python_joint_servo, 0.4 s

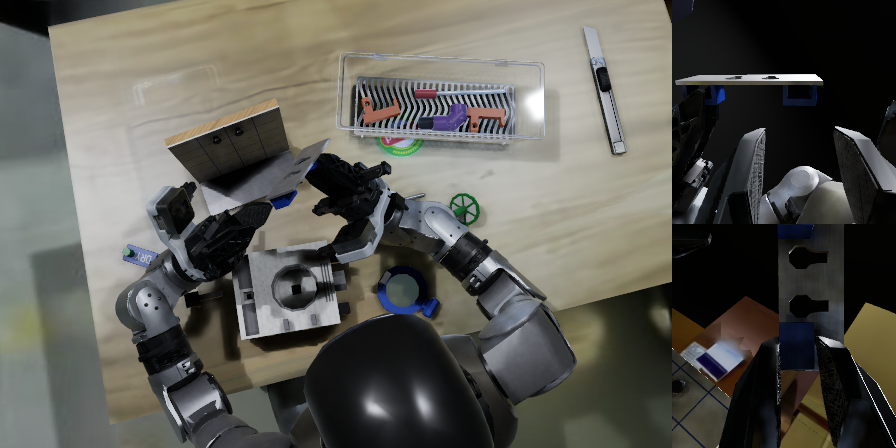R joints -17 -17 16 4 -51 -40 -43, 282 -46 216, 51 41 76, -24 -78 58, 18. L joints -37 24 2 15 -77 68 -74, 253 40 230, -5 -75 65, -47 59 65, 36. Camera 100 19 931, 15 -8 -99, -46 -89 0
right.servo_j([-0.289, -0.300, 0.287, 0.072, -0.889, -0.704, -0.743])
right.gripper.move(0.018)
left.servo_j([-0.640, 0.420, 0.026, 0.262, -1.337, 1.191, -1.296])
left.gripper.move(0.036)

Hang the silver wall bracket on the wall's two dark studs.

right.servo_j([-0.227, -0.443, 0.247, -0.132, -0.616, -0.625, -0.389])
right.gripper.move(0.000)
left.servo_j([-0.524, 0.517, 0.123, 0.150, -1.352, 1.203, -1.174])
